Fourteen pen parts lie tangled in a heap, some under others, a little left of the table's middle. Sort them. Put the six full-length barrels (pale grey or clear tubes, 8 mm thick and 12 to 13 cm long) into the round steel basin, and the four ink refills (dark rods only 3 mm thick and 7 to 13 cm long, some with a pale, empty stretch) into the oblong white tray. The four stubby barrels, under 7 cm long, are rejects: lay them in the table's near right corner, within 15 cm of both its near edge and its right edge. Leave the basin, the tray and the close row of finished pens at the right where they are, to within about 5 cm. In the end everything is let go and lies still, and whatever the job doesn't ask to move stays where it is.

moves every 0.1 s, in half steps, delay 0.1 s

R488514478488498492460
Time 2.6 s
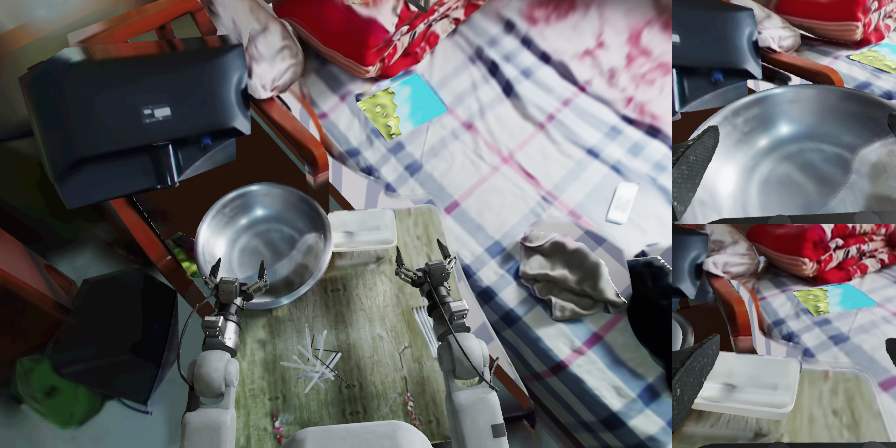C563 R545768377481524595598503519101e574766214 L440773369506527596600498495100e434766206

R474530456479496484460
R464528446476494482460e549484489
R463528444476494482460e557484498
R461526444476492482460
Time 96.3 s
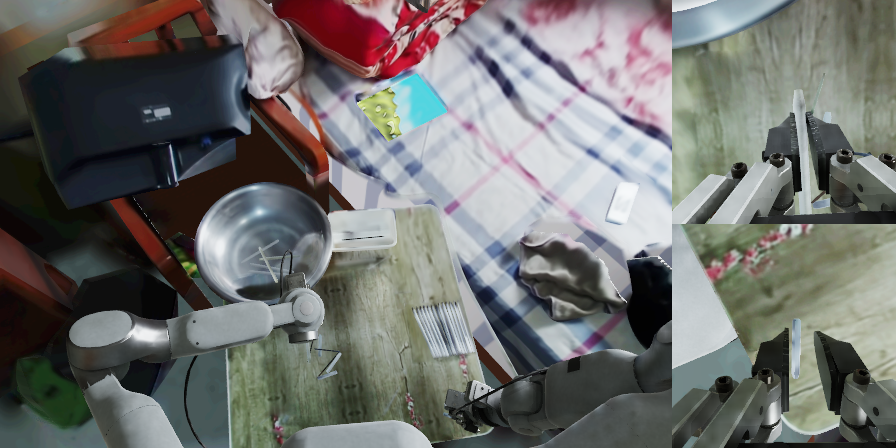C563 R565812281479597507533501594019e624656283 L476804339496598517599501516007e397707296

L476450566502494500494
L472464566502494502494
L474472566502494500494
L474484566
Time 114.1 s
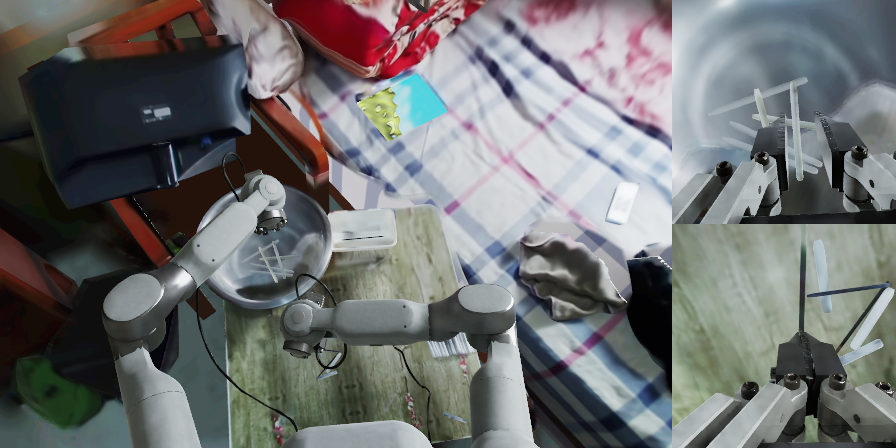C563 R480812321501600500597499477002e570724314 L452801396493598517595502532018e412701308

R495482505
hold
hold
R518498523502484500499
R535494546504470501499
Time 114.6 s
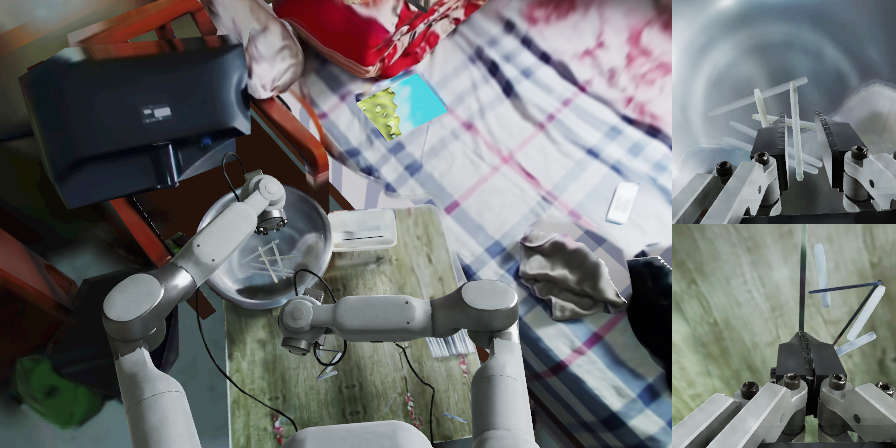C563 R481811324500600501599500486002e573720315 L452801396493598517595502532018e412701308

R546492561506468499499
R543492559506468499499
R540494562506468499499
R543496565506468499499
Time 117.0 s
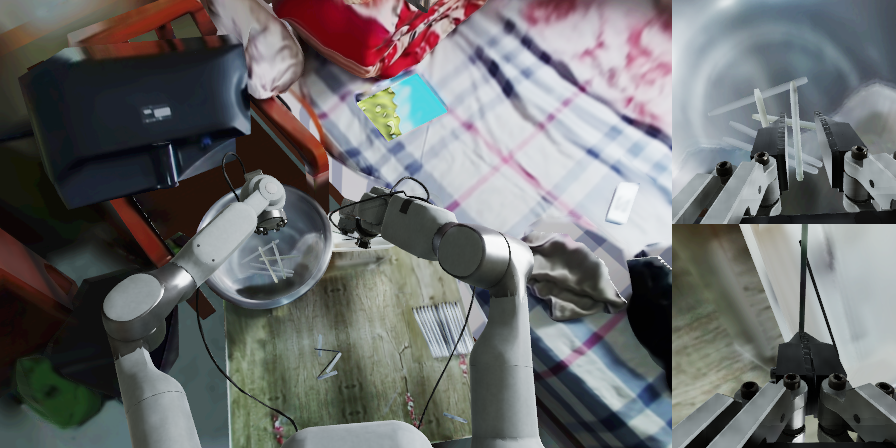C563 R516813397498597522524479595002e558679325 L452801396493598517595502532018e412701308

R521544559507468493499e486574503
R520552553506468491499e487584498
R507556535505476495499
R502554524505482495499
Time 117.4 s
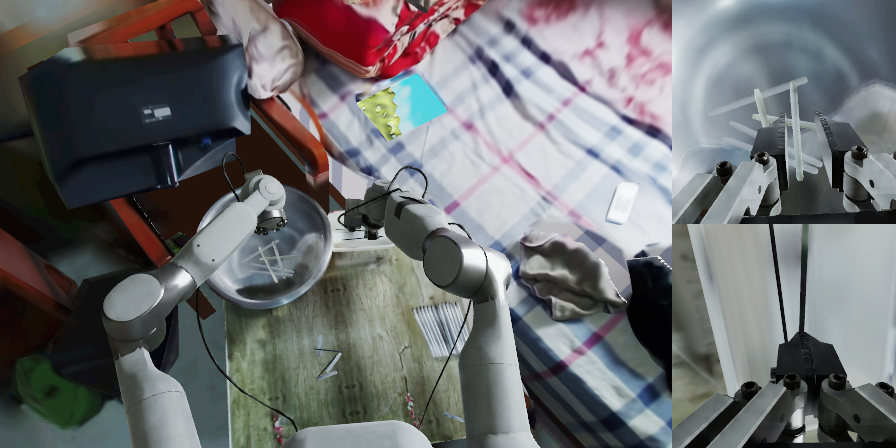C563 R519825406497597526499474597002e554692325 L452801396493598517595502532018e412701308

R504536511501490496499
R503518506e505532495
R503502508502500500518e514514497
R496500501501504504518
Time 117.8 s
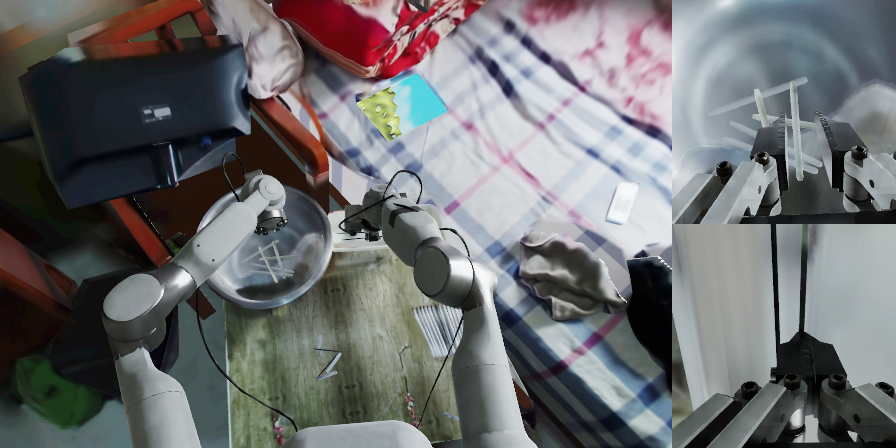C563 R520829407498596526496474596009e552699324 L452801396493598517595502532018e412701308

R498500500500502500514
R496498501500500500505
R496498503
hold
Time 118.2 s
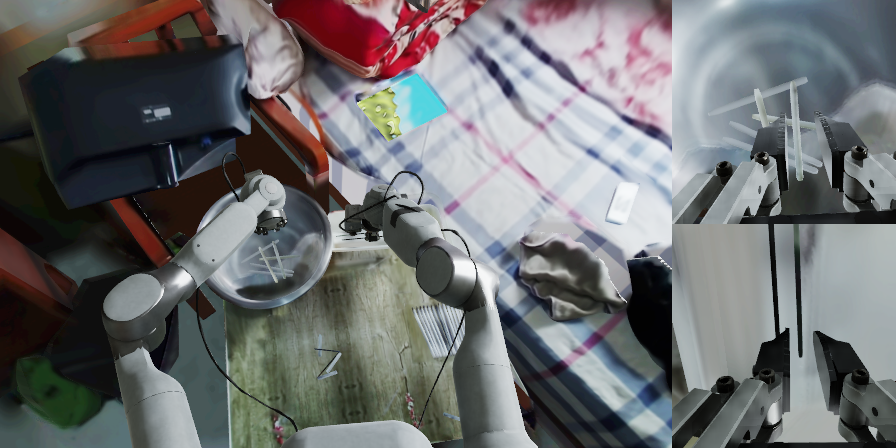C563 R520829407498596526497474596019e553698324 L452801396493598517595502532018e412701308

hold
R498478500
R498458498
R497436494
R493428485
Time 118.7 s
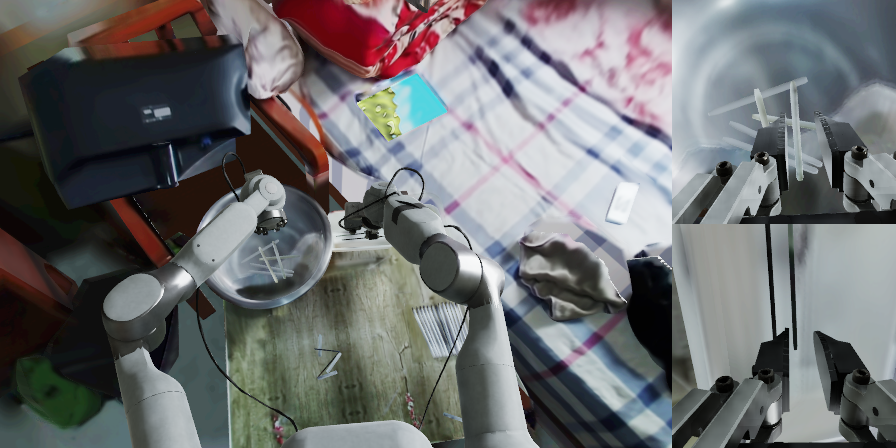C563 R520822407498596527497473596019e556692325 L452801396493598517595502532018e412701308

R485426472e553436500
R481428465e556442496
R478458471
R486486488
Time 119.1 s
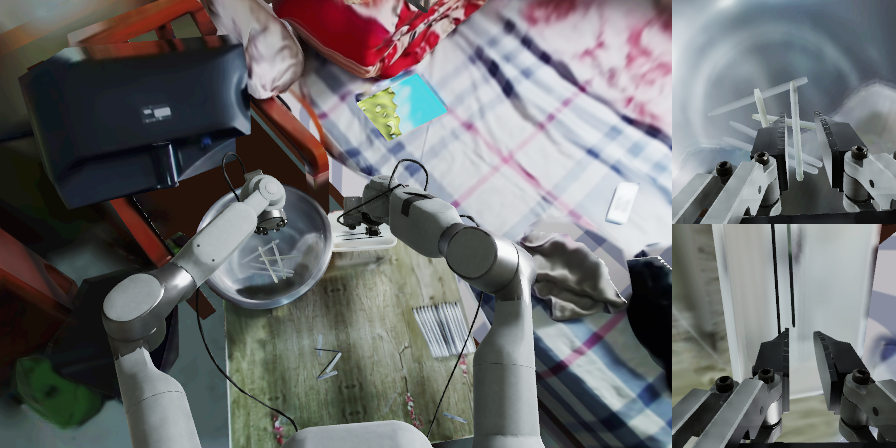C563 R517809402498596527497473596019e563682325 L452801396493598517595502532018e412701308

R501502496
R504502497
hold
hold
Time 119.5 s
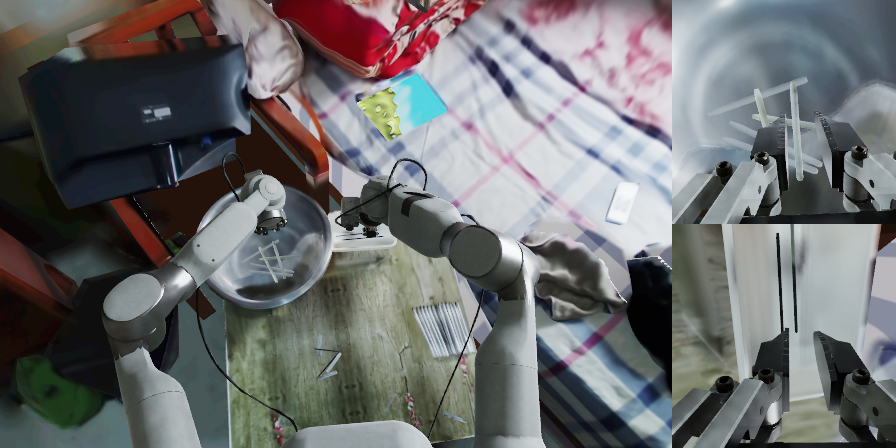C563 R517809402498596526497474596019e564680325 L452801396493598517595502532018e412701308

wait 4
R493502475498502502500
R486504448494502503500
R477506429493502505500
R473504430493502507500
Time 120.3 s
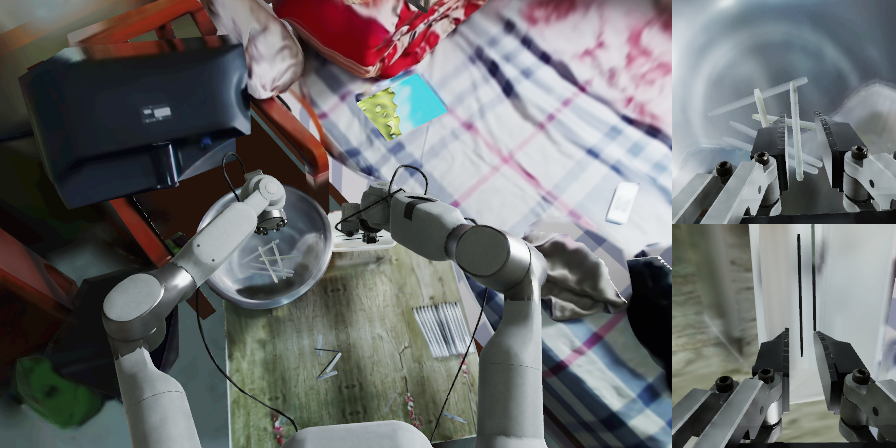C563 R515810394497597525499475597019e568679324 L452801396493598517595502532018e412701308

R474504427493502505500
R474504427493502505500
R472504428493502505500e526496495
R477504429493504505500
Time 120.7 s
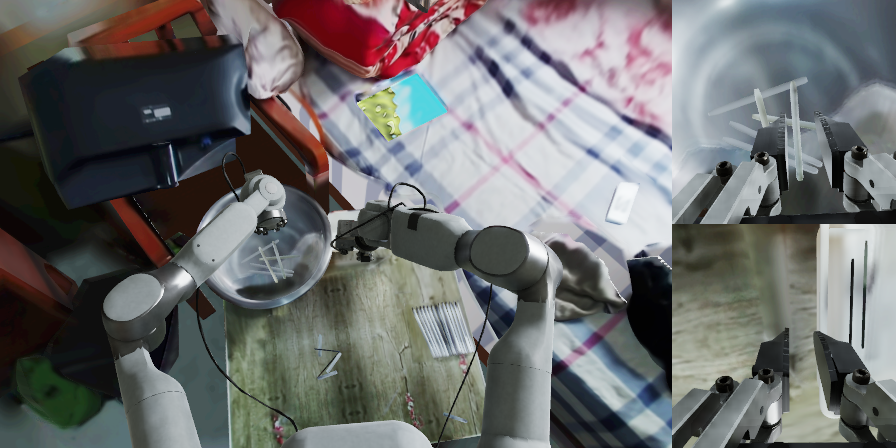C563 R512811380494598520502480598019e573677323 L452801396493598517595502532018e412701308

R474504427493504505500
R476506425493502505500
R476506425493502505500
R476506427491502506500e498482498
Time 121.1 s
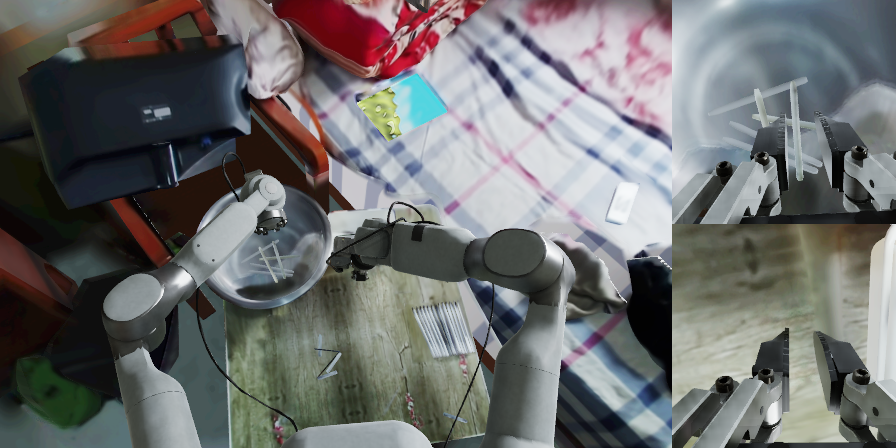C563 R508812367492598517506484598019e576677322 L452801396493598517595502532018e412701308

R476508425491502506500e490476500
R484504434494502503500
R483506428492502503500
R479506429493502505500
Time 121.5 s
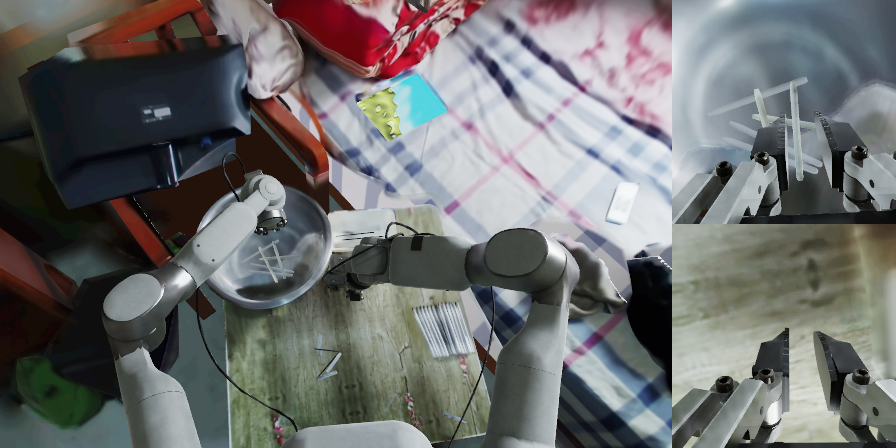C563 R504813353489599512508489599019e576674322 L452801396493598517595502532018e412701308

R476506427493504505500e486484503
R478506425493504505500e478478504
R483506430494500503500
R485508430492502503500
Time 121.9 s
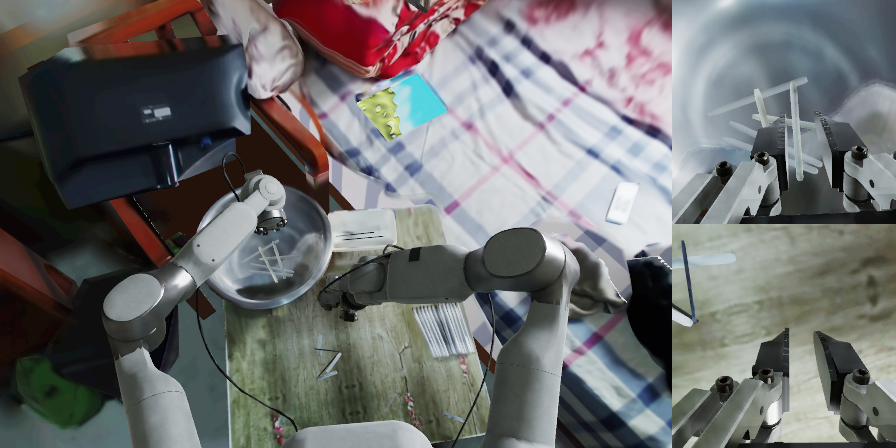C563 R499814338485599508512494599019e575673322 L452801396493598517595502532018e412701308

R489504453494502501500e480486504
R488502459494502503500e474480503
R489502463
R492506457496500501500
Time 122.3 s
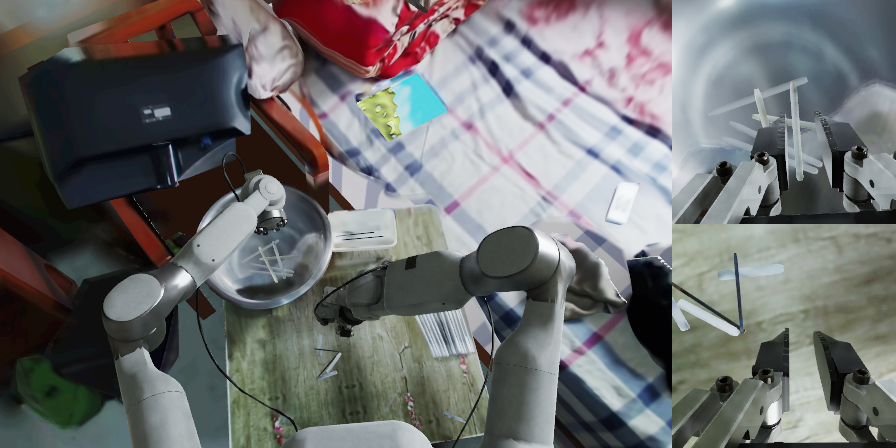C563 R497815331484598506514496599019e573672322 L452801396493598517595502532018e412701308

R492504469
R492502477e482490501
R492500477498502502500e480488502
R496500476
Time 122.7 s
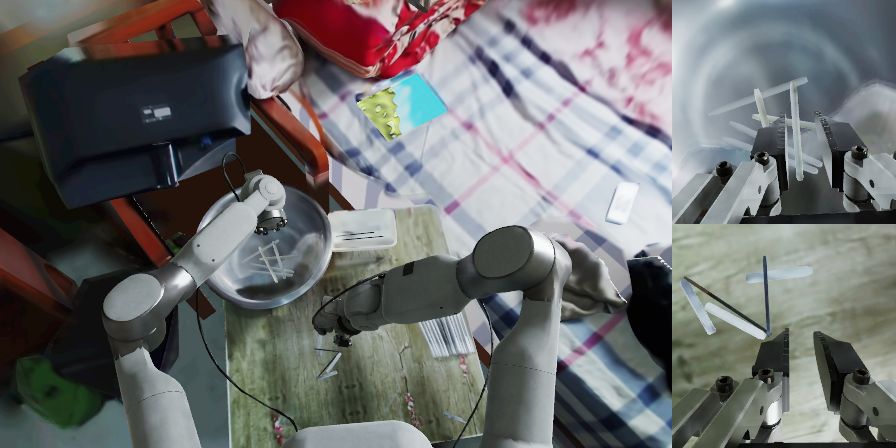C563 R495815325483598504514498599019e571671323 L452801396493598517595502532018e412701308

R499502484
R495502483
R493502483498500500500
R492502481
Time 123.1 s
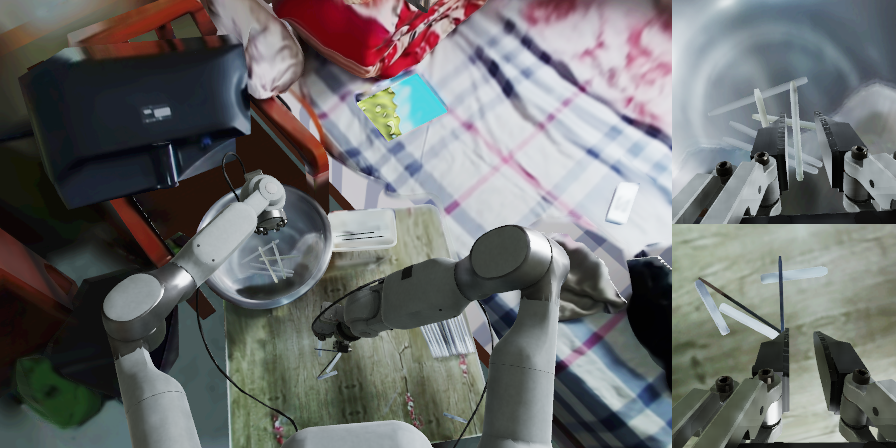C563 R495815322483598504514499599019e570671323 L452801396493598517595502532018e412701308

R493502483
R495502487e488494502
R497500492e490494500
hold
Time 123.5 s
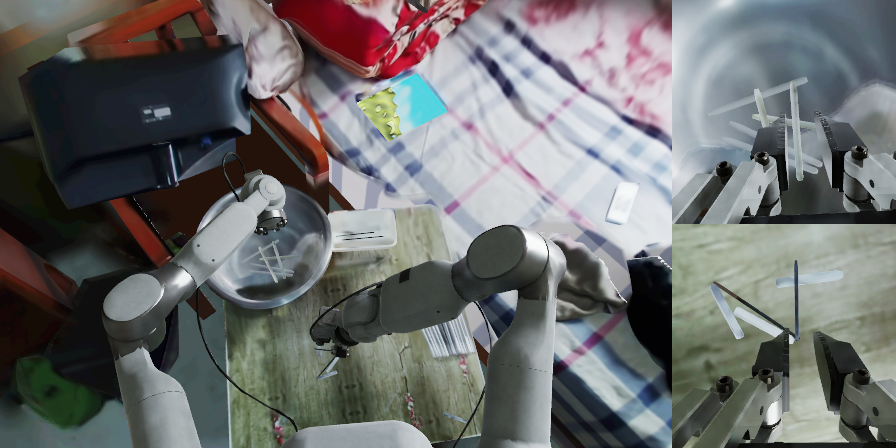C563 R494816320482598504514499599019e569671323 L452801396493598517595502532018e412701308

hold
hold
R490524500
R478548500498498500500
R478564500
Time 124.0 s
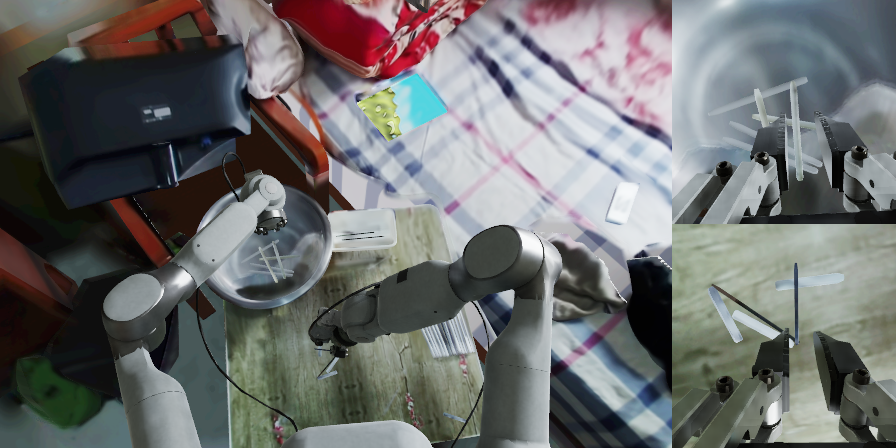C563 R492820320482598503513500599019e567674324 L452801396493598517595502532018e412701308

R485564505500496500500
R492548503e496552503
R496532503e508540501
R496516501
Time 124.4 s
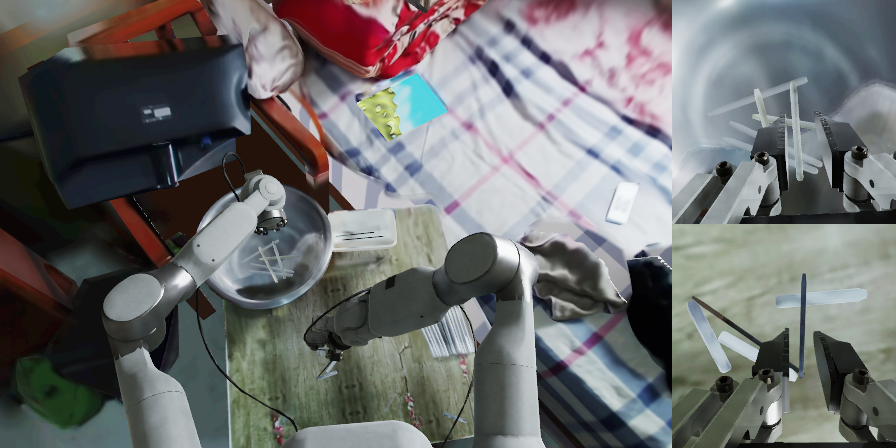C563 R490830320483598502511500599019e564683325 L452801396493598517595502532018e412701308

R496508501
R496506503500502500481
R496508503500500500481
R496506503500500500489
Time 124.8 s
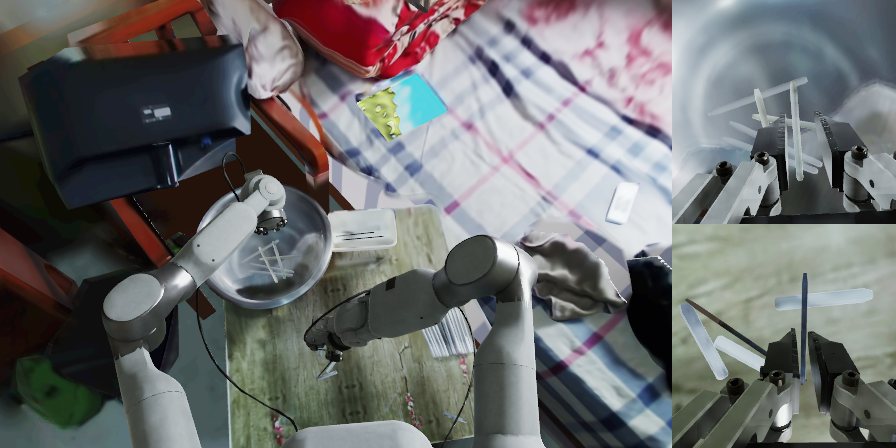C563 R490831320483598502512500599001e564685325 L452801396493598517595502532018e412701308

R496504501
R498482500
R498460500
R496434503e528458495
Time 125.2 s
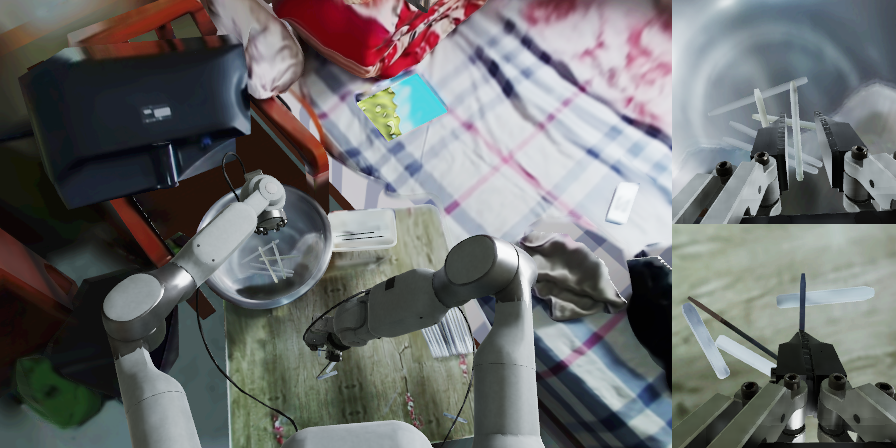C563 R491828320483599502512500599002e565682324 L452801396493598517595502532018e412701308

R496422503e529448493
R494418501
R494418499
R496450499
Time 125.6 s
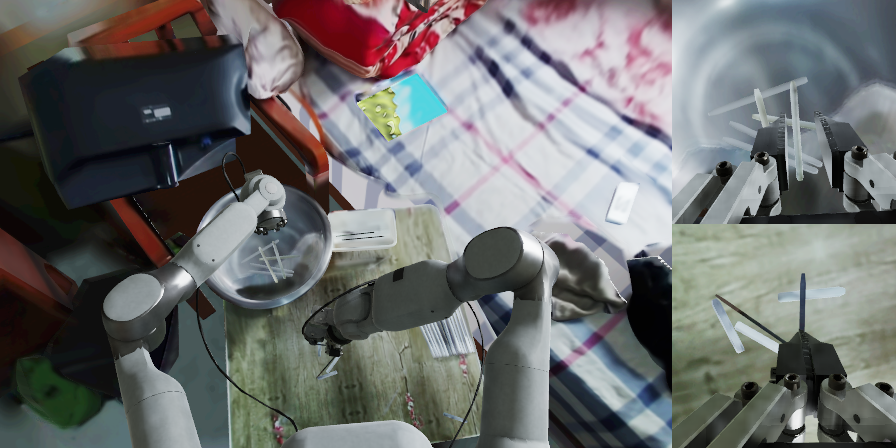C563 R490811321483598502512500599002e569673323 L452801396493598517595502532018e412701308

R496482499e497478496
Re492490499
hold
hold
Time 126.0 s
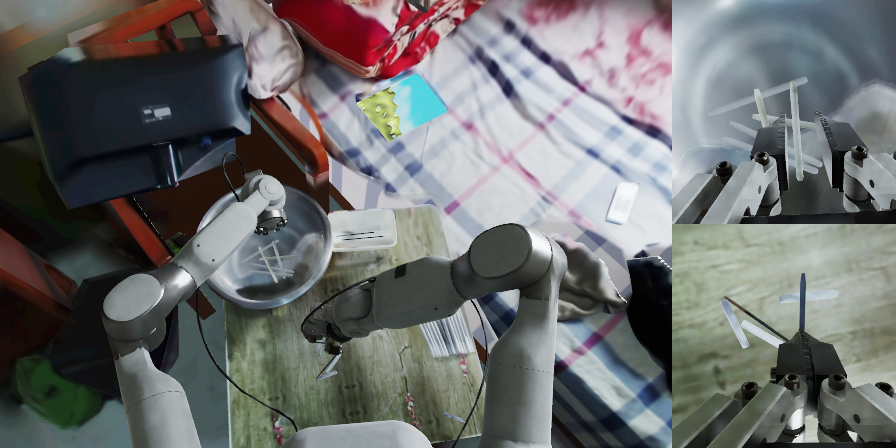C563 R490810321483598502512500599002e570669323 L452801396493598517595502532018e412701308

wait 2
R507496527502498502499
R516494556
R523492581508500501499
R524492583510500500499e497478496
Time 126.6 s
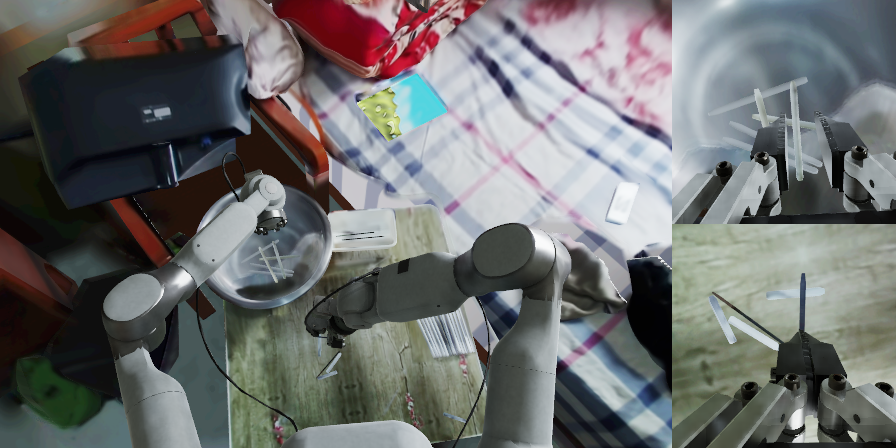C563 R492809328482598504510498599002e570667322 L452801396493598517595502532018e412701308

R522494577506498499499e495480497
R525496581508498499499
R524496583508498501499
R525496579506498499499
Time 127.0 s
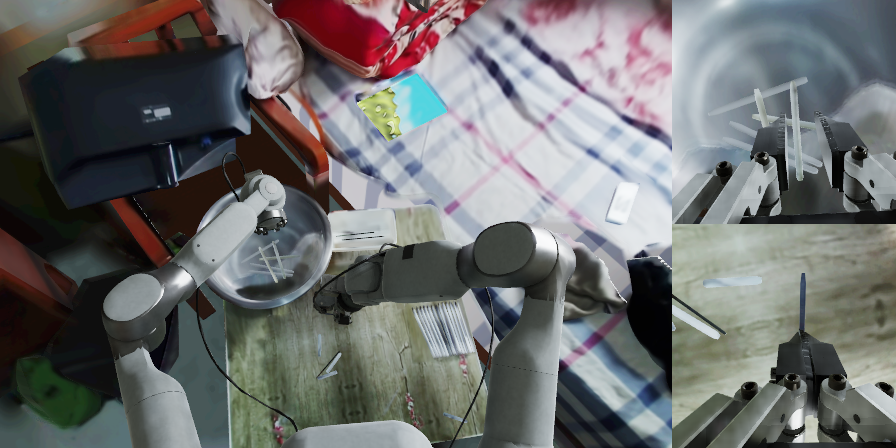C563 R497808344481598507507494600002e570665322 L452801396493598517595502532018e412701308

R525496583508498499499
R523498581508498501499
R525500579508498499499
R525502579508500499499
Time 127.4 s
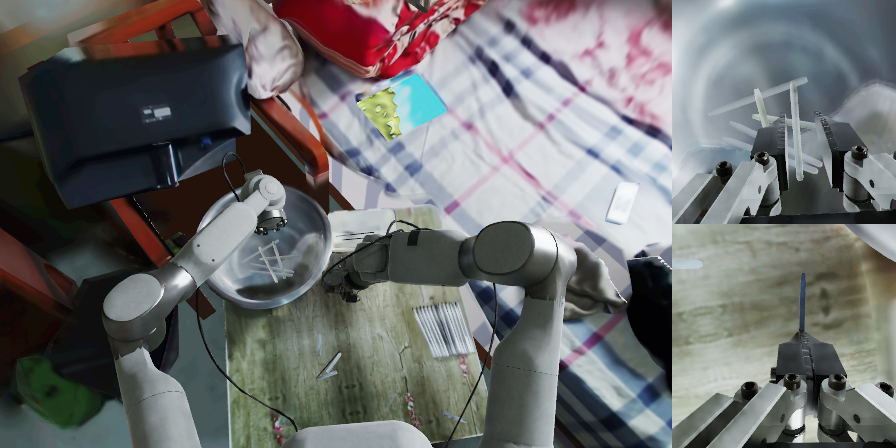C563 R501808357481598511505490599002e571665322 L452801396493598517595502532018e412701308

R522502577506498499499e513526504
R524504577506498499499e517532503
R522504577506500501499
R520502576506498501499
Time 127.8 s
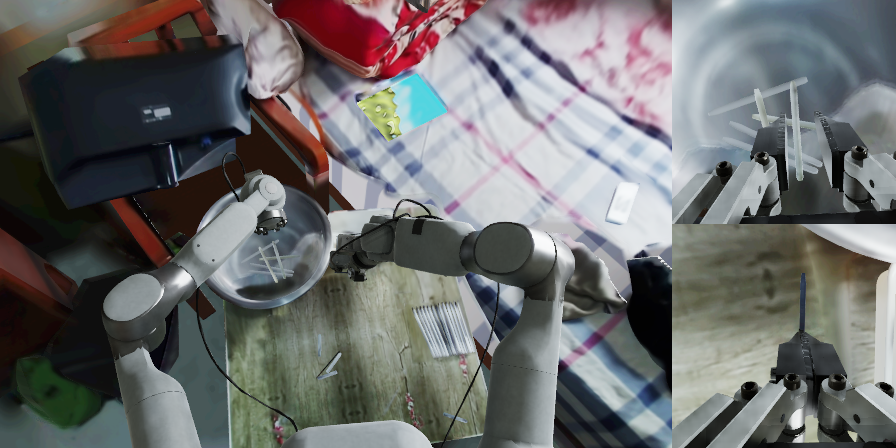C563 R505808371481597514503487599002e571670322 L452801396493598517595502532018e412701308

R523504579508498501499
R525506579508498501499e505536503
R528510574506500499499e507544505
R522510575506500501499
